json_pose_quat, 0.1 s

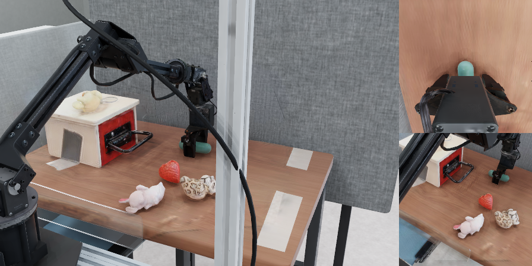R 474 -22 15, 0 0 -100, -100 -9 0, 52. Camera -292 -442 402, 82 44 -38, 47 -88 0
{"arm": {"position": [0.474, -0.022, 0.015], "rotation": [0.001, -0.737, 0.676, 0.001], "gripper": 0.052}}

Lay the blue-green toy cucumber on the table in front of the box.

{"arm": {"position": [0.474, -0.021, 0.012], "gripper": 0.012}}
